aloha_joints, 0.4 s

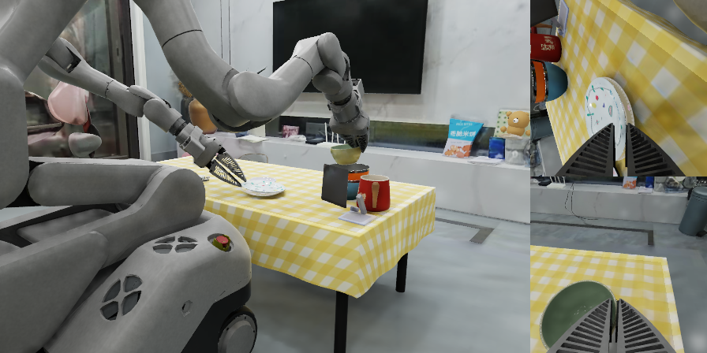R joints -42 -24 6 -111 18 -69 12, 662 -304 157, 76 14 -64, 17 -99 -2, 6. L joints 11 62 84 -117 36 11 -18, 483 11 40, 48 -57 -66, -43 50 -75, 14. Camera -444 -872 338, 75 63 -22, 65 -76 0
[0.196, 1.082, 1.466, -2.042, 0.631, 0.198, -0.319, 0.12, -0.726, -0.416, 0.103, -1.940, 0.320, -1.212, 0.214, 0.05]

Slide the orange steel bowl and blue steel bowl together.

[0.249, 1.064, 1.372, -2.183, 0.361, 0.458, -0.304, 0.17, -0.720, -0.503, 0.148, -1.901, 0.348, -1.196, 0.280, 0.00]
